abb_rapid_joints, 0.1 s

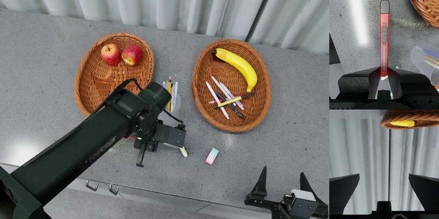R joints 0 3 1 -2 4 1, 245 -256 174, 100 -4 -6, 4 100 0, 84. L joints -28 103 79 -59 4 67, 312 70 96, 8 -15 -99, 99 -10 10, 12. Camera 93 10 775, 42 5 -90, 14 -99 1
T_ROB_R: MoveAbsJ [0.1,2.7,1.3,-1.6,3.7,0.6], vmax, fine, tool0;
T_ROB_R: g_MoveTo 83.8;
T_ROB_L: MoveAbsJ [-28.2,103.3,79.5,-58.7,4.1,67.4], vmax, fine, tool0;
T_ROB_L: g_MoveTo 12.0;

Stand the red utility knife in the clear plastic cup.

T_ROB_L: MoveAbsJ [-27.5,101.4,78.3,-57.1,5.5,65.3], vmax, fine, tool0;
T_ROB_L: g_MoveTo 0.0;
